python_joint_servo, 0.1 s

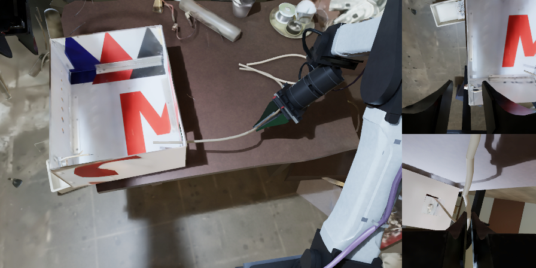R joints -18 137 87 -61 -31 29, 327 -219 68, -13 59 -80, -82 -52 -25, 5. L joints 2 115 110 -66 0 0, 425 238 258, 31 1 -95, 4 -100 1, 39. Camera 50 -2 655, 41 -12 -90, -13 -99 7
right.servo_j([-0.322, 2.397, 1.516, -1.063, -0.549, 0.504])
right.gripper.move(0.005)
left.servo_j([0.040, 2.011, 1.915, -1.156, 0.004, -0.004])
left.gripper.move(0.039)

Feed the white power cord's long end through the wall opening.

right.servo_j([-0.166, 2.347, 1.423, -0.825, -0.600, 0.736])
right.gripper.move(0.000)
left.gripper.move(0.040)
